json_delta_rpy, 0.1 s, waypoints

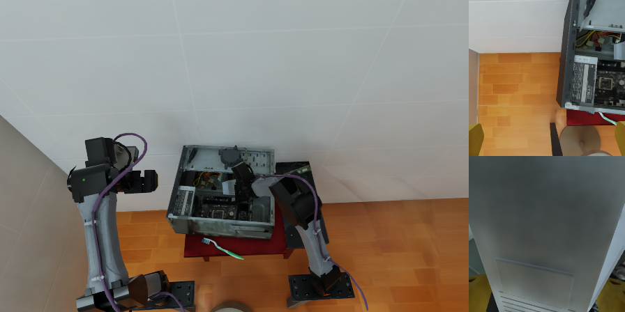R 424 -9 68, 45 25 -86, -88 -4 -48, 68. L 274 308 428, 48 -2 -88, -1 -100 2, 93. Camera -118 16 1108, 57 -1 -82, -5 -100 -2

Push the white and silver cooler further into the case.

{"right": {"position": {"x": 13.8, "y": -27.0, "z": -15.4}, "rotation": {"roll": -7.8, "pitch": -2.3, "yaw": -4.5}, "grip": 0.54}, "left": {"position": {"x": 0.0, "y": -0.1, "z": 0.1}}}
